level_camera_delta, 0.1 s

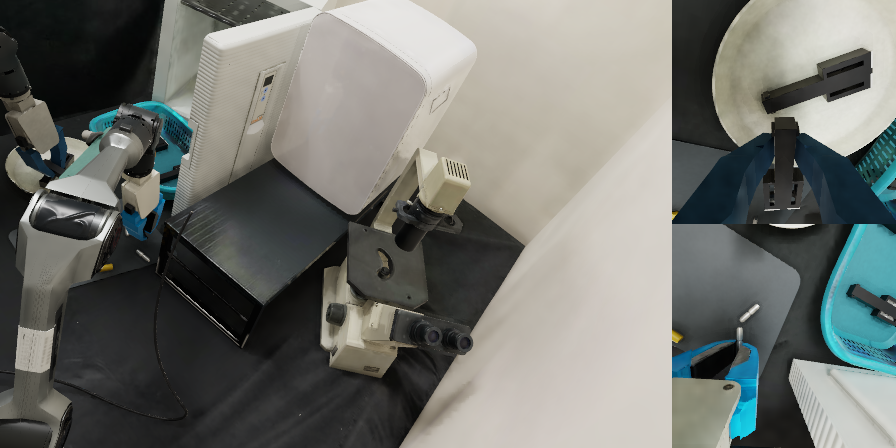R -119 836 707, 4 99 14, 38 -15 91, 6. L -330 815 803, 25 96 8, 33 -17 93, 15. Camera 879, 25 67 70, 94 -35 0

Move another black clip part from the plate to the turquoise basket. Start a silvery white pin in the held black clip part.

R473456498517465470496 L509492441474475469496
